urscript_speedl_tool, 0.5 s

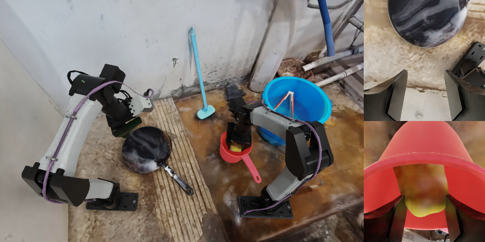R 263 823 401, 2 100 6, 99 -1 -16, 52. L -194 624 377, 28 95 16, 39 4 -92, 57. Camera 877, 2 84 55, 100 -2 0

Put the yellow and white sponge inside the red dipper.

speedl(in_tool([0.000, 0.000, 0.001, -0.01, -0.01, 0.00]), a=5) # right
rq_move(54) # right
speedl(in_tool([0.000, 0.000, 0.000, 0.00, 0.00, 0.00]), a=5) # left
rq_move(89) # left
